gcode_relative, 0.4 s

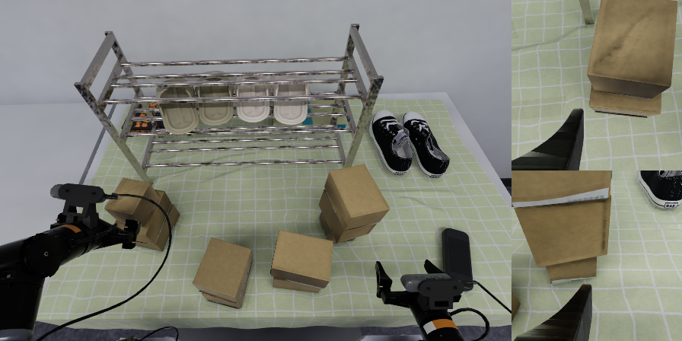R 172 -300 124, 91 1 -42, 2 -100 2, 100. L 236 327 222, 59 3 -81, -8 -99 -9, 100. Camera -5 7 749, 58 3 -82, 0 -100 -3

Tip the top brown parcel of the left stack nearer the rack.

T2 G91 G1 X24.7 Y3.0 Z6.6 A-1.8 B4.3 C-3.6 S99.8
